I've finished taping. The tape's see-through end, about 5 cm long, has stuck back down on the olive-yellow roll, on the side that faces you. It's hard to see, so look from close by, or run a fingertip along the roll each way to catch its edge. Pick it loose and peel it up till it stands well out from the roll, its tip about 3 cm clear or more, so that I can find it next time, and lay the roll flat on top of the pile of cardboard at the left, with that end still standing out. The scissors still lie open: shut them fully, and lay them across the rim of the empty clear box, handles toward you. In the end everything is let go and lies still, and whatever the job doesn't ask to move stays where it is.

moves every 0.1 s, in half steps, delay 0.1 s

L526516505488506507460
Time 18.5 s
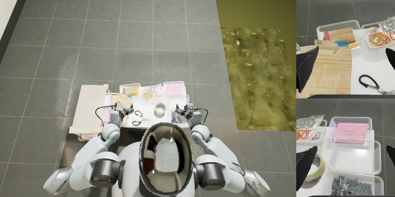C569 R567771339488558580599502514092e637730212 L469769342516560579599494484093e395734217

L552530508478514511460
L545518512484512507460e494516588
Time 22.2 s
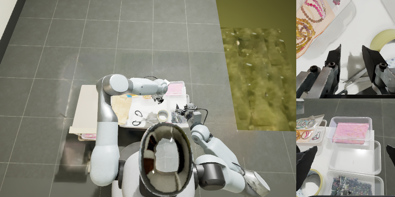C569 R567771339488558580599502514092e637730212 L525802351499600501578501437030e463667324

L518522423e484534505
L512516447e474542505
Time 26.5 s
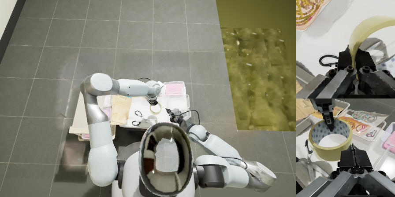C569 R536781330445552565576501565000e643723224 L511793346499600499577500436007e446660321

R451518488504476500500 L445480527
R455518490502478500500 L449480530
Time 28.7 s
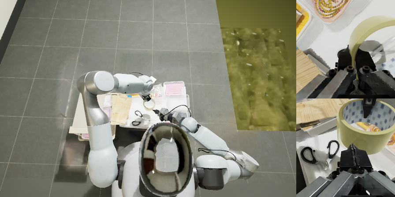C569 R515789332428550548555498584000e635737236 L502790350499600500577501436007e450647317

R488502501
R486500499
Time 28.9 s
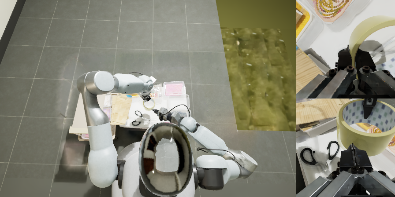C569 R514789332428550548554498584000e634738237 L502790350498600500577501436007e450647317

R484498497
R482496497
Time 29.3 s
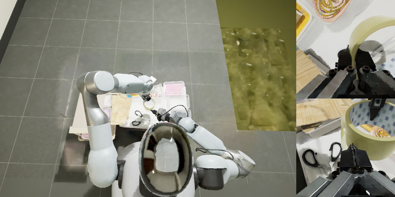C569 R510789331428550548554498584000e632740237 L502789350499600500577501436007e450647317

R479496487e498502508
R479498477e502498504
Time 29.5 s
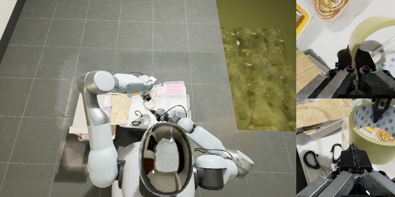C569 R509789330428550548555498583000e632740238 L502789350499600500577501436007e450647317

R475498473
R471498477
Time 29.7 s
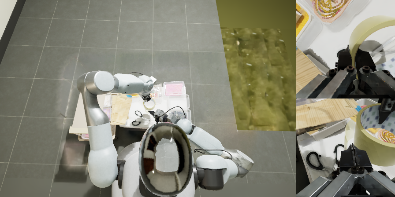C569 R507789328428550548555498584000e631741238 L502789350499600500577501436007e450647317

R467500481
R465500486
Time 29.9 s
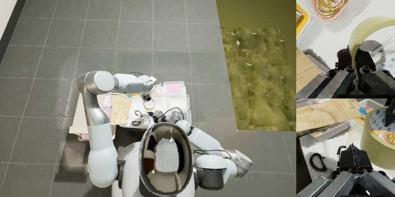C569 R503789327428550548555498584000e630742238 L502789350499600500577501436007e450647317

R466498496
R466498504
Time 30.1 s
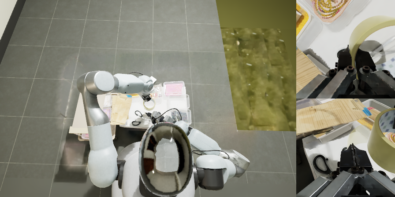C569 R500789326428550548554498584000e627745239 L502789350499600500577501436007e450647317

R490500500e503498516
R514502489e522478505
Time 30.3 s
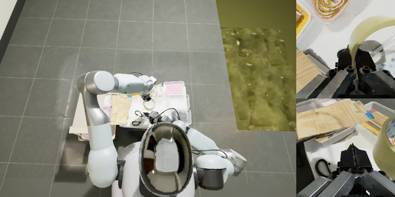C569 R498789326428550548555499584000e627745240 L502789350499600500577501436007e450647317

R525502485
R519498483
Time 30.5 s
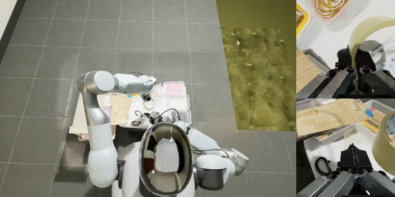C569 R501789325428550548555498584000e629743240 L502789350499600500577501436007e450647317

R515500485
R514498489
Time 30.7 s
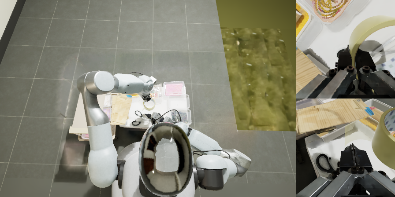C569 R502789323428550548554498584000e631741239 L502789350499600500577501436007e450647317

R514498491
R514498491
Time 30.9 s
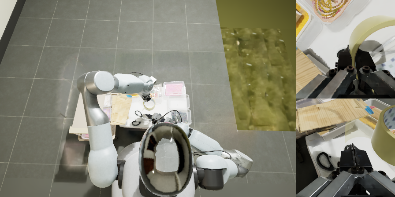C569 R503789322428550548554498584000e632740238 L502789350499600500577501436007e450647317

R514498491
R510498494e514484501
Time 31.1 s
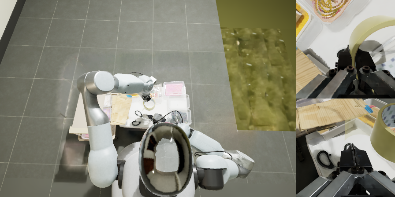C569 R505789322428550548554498584000e633739237 L502790350499600500577501436007e450647317

R506498496e510488506
hold
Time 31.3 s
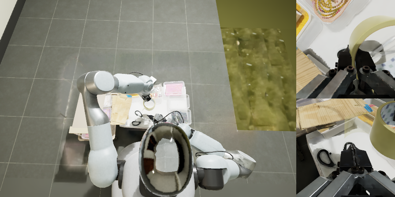C569 R506789321428550548555498584000e634738237 L502790350499600500577501436007e450647317

hold
hold
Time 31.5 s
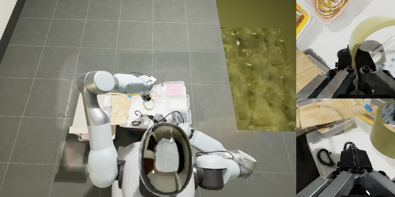C569 R505789321428550548555498584000e634737238 L502790350499600500577501436007e450647317

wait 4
R492508500496496492540 L470500497
R486516503491494484540 L440500495
R480514505491492482540 L426500491
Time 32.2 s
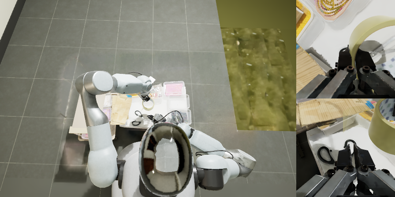C569 R505791321430556545553498585024e633739241 L496790350498600500577501436007e446647316

R486508503495494488540 L458500492
R488510503495494488534e492500548 L458500492
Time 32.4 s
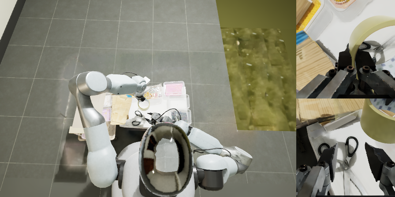C569 R503791322432560542550497586048e631740245 L490790349498600499577501437007e442646315

R488520501493492482524e487500565 L444500493e483476485
R484518507493490478511 L426500491e483470481
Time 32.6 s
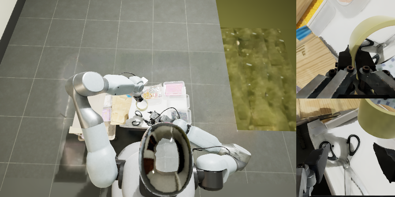C569 R502793321435565539548496588069e630740251 L485790349499600499577500436007e440644314

R488512505495494486500 L454498494
R490512508497494486500 L454500494
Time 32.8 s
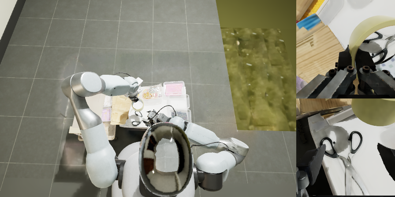C569 R501794322437569536546495589072e629738259 L478790348498600499577501437007e438642312

R488522499491492480500e494420638 L444500493e487480485
R488520509495490476500e479406653 L426502491e489474482
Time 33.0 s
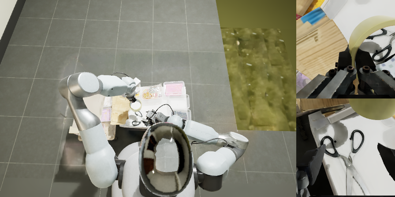C569 R499796321440574531544498590072e628731271 L473790347499600499577501436007e436641311

R494512510499492484500 L454500494
R494516506497492484500 L454500494
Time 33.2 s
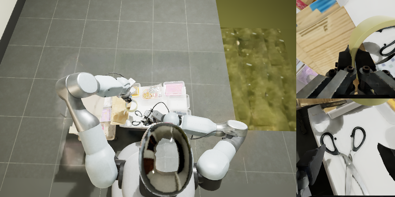C569 R498797322444577529541495591072e626724282 L467790347498600499577501437007e435639309

R490522502491492480500 L444498493e491482486
R484518511493490478500 L426500491e493480484
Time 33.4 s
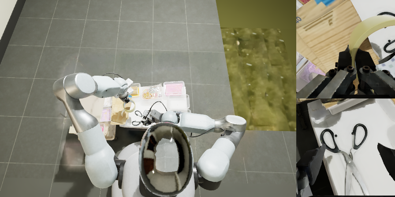C569 R497799321448582524538497592072e622719291 L461790346499600499577501436007e434638308

R495512512499494486500 L454498494
R492518510497492482500 L462514496
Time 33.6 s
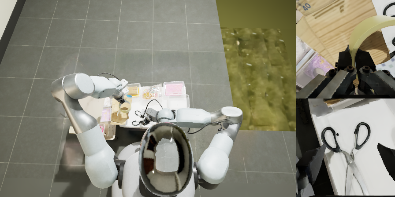C569 R496800322452585523536495593072e617713299 L455790346498600499577501437007e433637307

R486526503491490476500e414412590 L464528496
R485514517495490478500e417418578 L462528494e508510510
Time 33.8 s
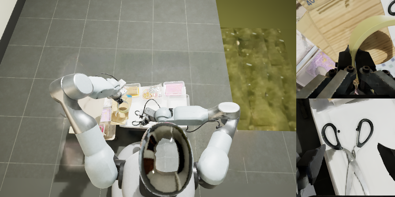C569 R494802321458589516532498595072e611706306 L451793345498600500577501436007e432638307

R493516518497492480500 L486526499e521512515
R492520508493494480500 L498528502
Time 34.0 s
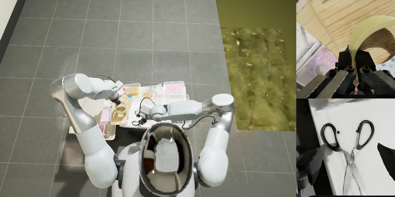C569 R493803322464592514530497595072e603699313 L450795345498600500577501436007e433639309

R488516509495494482500e420436542 L500530500
R493512512497494486500e429442531 L502524502
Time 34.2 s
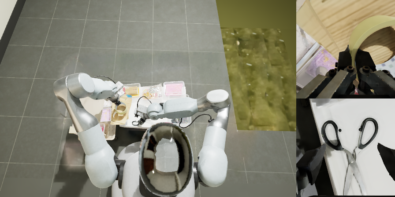C569 R492805322469595511528498596072e595694316 L449799344498600499577501436007e434641310

R498508510500496492500 L504512504
R498508508498496490500 L506504504
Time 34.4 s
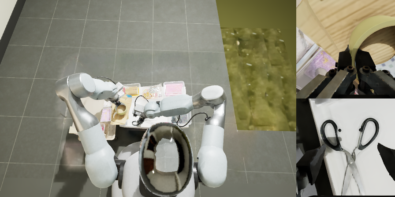C569 R491806323472595510526498597072e590690319 L449800345498600499577501436007e434642311

R494510502495496488500e441462517 L506500504
R488510507497494488500e429454517 L504500502
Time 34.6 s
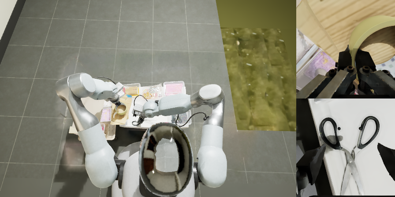C569 R491807322475597507525500597072e585686320 L449800345498600499577501436007e434643311

R493512512497494486500 L504500502
R492512510495496486500 L504500502
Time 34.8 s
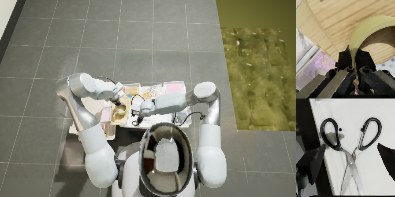C569 R490808323480598505522500597072e578683321 L449800345498600499577501436007e434643311

R494506508498498492500e444464505
R498502508e470472501
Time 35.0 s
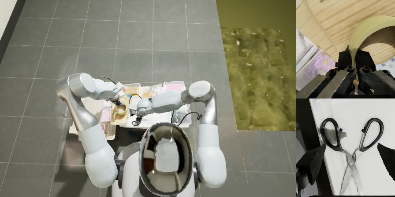C569 R489808323482598503522501598072e574680322 L449800345498600500577501436007e434643311

R502502508
hold
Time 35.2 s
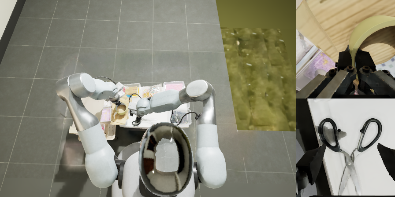C569 R489808324483598504521500598072e572678322 L449800345499600500577501436007e434643311

hold
hold
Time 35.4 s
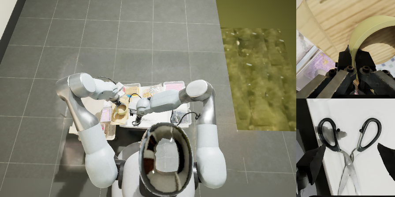C569 R489808324483598504521500598072e572678322 L450800345499600500577501436007e434643311

hold
R500530498 L500500500500500500520
R500560496 L500500500500500500520
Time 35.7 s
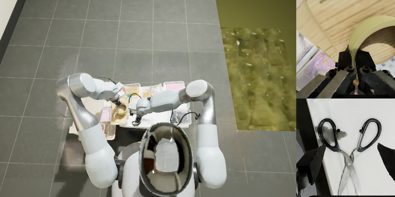C569 R489810324483598504521499598072e571680322 L450800345499600500577501436009e434643311

R504564492 L500500500500500500517
R502554496 L500480500500500500506
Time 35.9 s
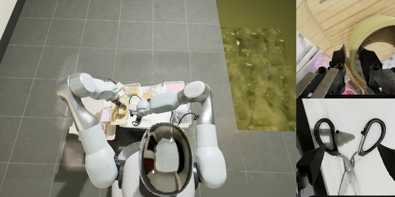C569 R489817323483598504521500598072e570684322 L450800345499600500577501436025e434642311

R500552500 L500460500
R502534496 L498440498
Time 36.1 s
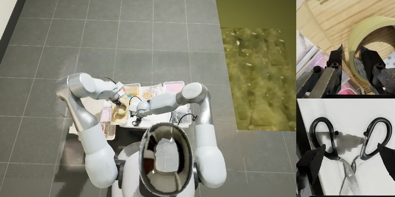C569 R489822324483598504521500598072e568687322 L450796346499600500577501436026e434640309

R502514496 L496440496
L496446498
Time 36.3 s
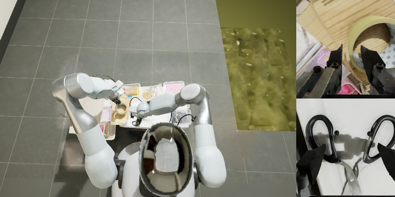C569 R489823323483598504521500598072e568689322 L450790346499600500577501436026e434635306

L496460496
L496468496e513472485
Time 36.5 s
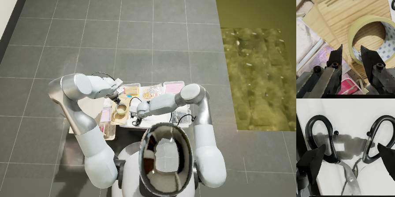C569 R489823323483598504521500598072e568689322 L450786346499600500577501436026e434632304

L496474494e515476487
L498478498
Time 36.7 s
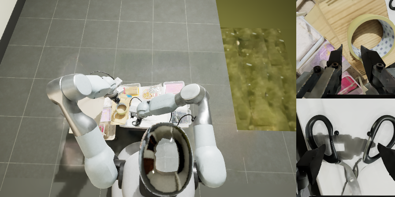C569 R489823323483598504521500598072e568689322 L450783345499600500577501436026e435629303

L498482498
L496484496
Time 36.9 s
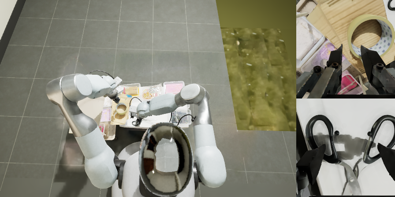C569 R489823323483598504521500598072e568689322 L450781346499600500577501436026e436628302

L496484496
L496484496
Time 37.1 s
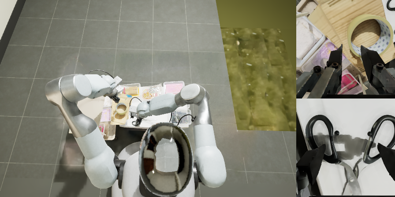C569 R489823323483598504521500598072e568689322 L450780345499600500577501436026e436627301

L496486496
L496492496
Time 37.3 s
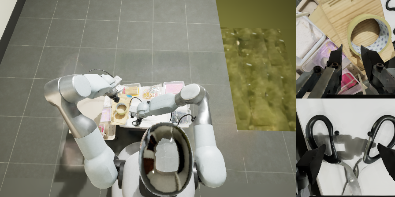C569 R489823323483598504521500598072e568689322 L450778346499600500577501436026e436626300

L498496496
L498498496
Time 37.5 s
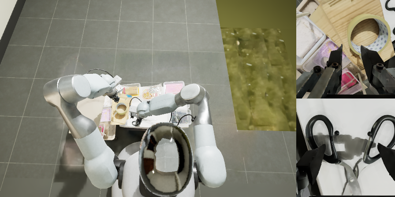C569 R489823323483598504521500598072e568689322 L450778345499600500577501436026e436625300

L498500496
L496500496
L496500498
Le508498502
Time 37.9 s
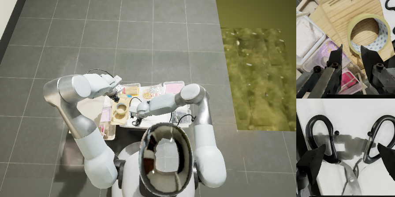C569 R489823323483598504521500598072e568689322 L450778345499600500577501436026e436625300

hold
hold
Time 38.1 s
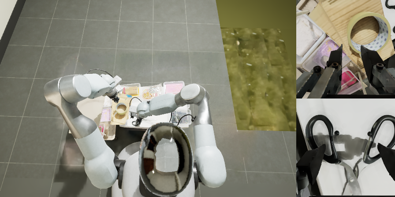C569 R489823323483598504521500598072e568689322 L449778345498600499577501436026e436625300

hold
hold
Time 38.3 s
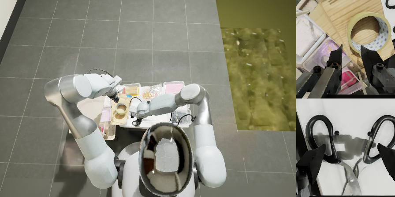C569 R489823323483598504521500598072e568689322 L449778345498600499577501436026e437625300

R500500500500502500460
R498500500500502500460
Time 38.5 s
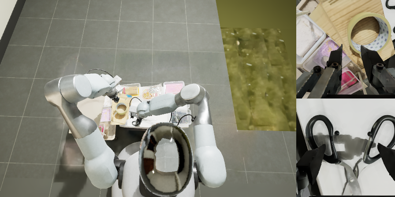C569 R489823323483598504522500598064e568689322 L449778345499600500577501436026e437625300

R498500500500500500460
R496500500500500500460
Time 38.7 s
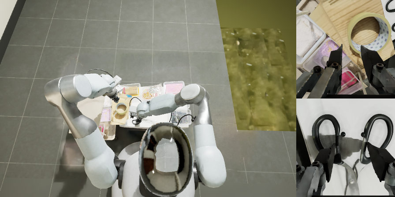C569 R489823323483598504522500598033e568689322 L449778345499600500577501436026e437625300

R496500500500500500467
R494500502500500500475
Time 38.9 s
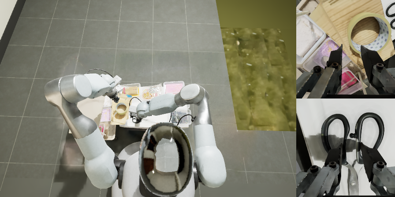C569 R488823323483598504522500598025e568689322 L449778345499600500577501436026e437625300

R494500502500500500475
R494500502500500500475
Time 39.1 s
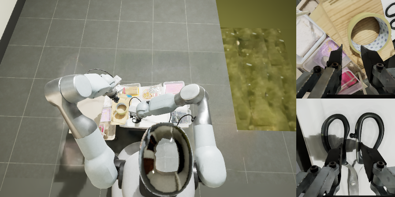C569 R488823324483598504522500598025e568690322 L449778345499600500577501436026e437625300

hold
hold
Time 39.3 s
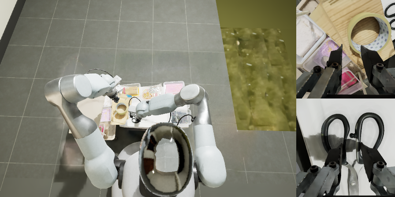C569 R487823324483598504522500598025e568690322 L449778345499600500577501436026e437625300

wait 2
R500452500500488498490
R500404498500474498490
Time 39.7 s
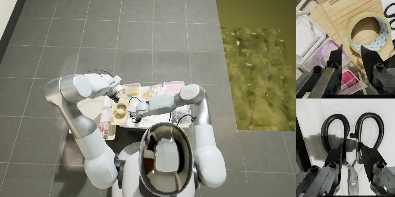C569 R488821323484599502519501598025e568686322 L449778345499600500577501436026e437625300

R508388510502466502490
R527404511502464502490
